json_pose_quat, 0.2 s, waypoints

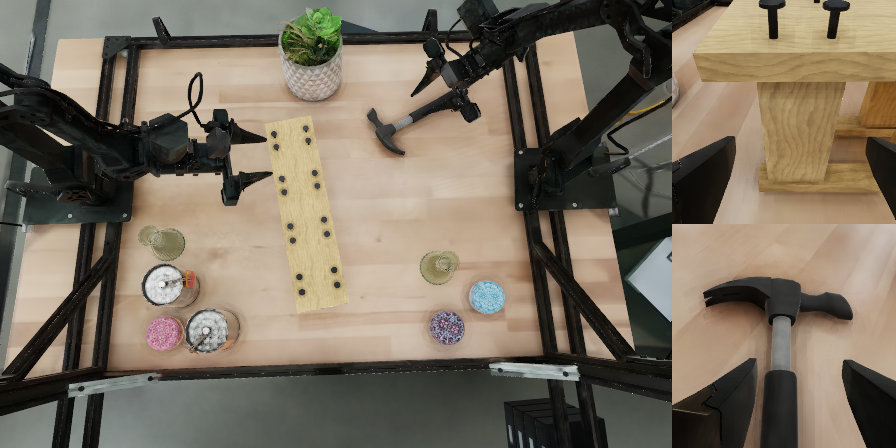R 171 -214 60, -25 72 -64, 86 48 20, 44. L 48 117 79, 16 -92 -37, -99 -17 -1, 69. Camera -277 -15 809, 24 -1 -97, -3 -100 0
{"right": {"position": [0.171, -0.214, 0.060], "rotation": [0.311, -0.425, -0.801, -0.287], "gripper": 0.044}, "left": {"position": [0.048, 0.117, 0.079], "rotation": [0.361, 0.630, -0.535, 0.432], "gripper": 0.069}}

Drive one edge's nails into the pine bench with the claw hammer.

{"right": {"position": [0.170, -0.214, 0.043], "rotation": [0.308, -0.428, -0.800, -0.285], "gripper": 0.042}, "left": {"position": [0.050, 0.108, 0.074], "rotation": [0.366, 0.627, -0.532, 0.436], "gripper": 0.068}}
